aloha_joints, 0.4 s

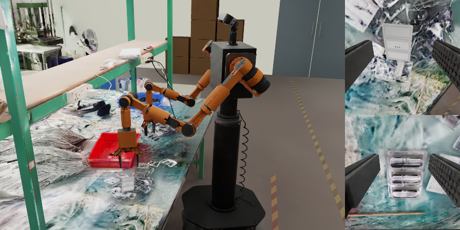R joints 129 -95 -87 -75 -6 113 49, 462 -251 30, 1 0 -100, -76 -64 0, 61. L joints -132 -84 113 -75 -23 113 67, 581 383 134, -2 -1 -100, -100 -1 2, 70. Camera 512 1775 899, -9 -93 -34, -99 10 0
[-2.309, -1.461, 1.978, -1.311, -0.394, 1.966, 1.163, 0.97, 2.255, -1.664, -1.520, -1.306, -0.113, 1.981, 0.848, 0.84]

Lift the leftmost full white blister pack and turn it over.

[-2.347, -1.487, 1.915, -1.272, -0.443, 2.018, 1.104, 1.00, 2.246, -1.663, -1.520, -1.290, -0.112, 1.956, 0.848, 0.74]
